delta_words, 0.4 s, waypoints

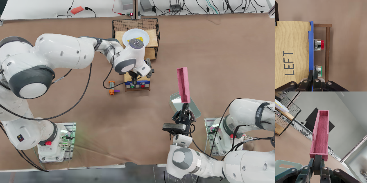R 259 852 286, 30 0 95, 71 -67 -23, 15. L -32 940 486, -5 100 -4, 8 -3 -100, 0. Camera 1055, -1 91 40, 100 1 0

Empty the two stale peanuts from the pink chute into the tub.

R left 61 down 6 near 22 tipnear 15 cw 2 tipleft 6 close 15 L left 1 down 8 tipaway 0 close 1
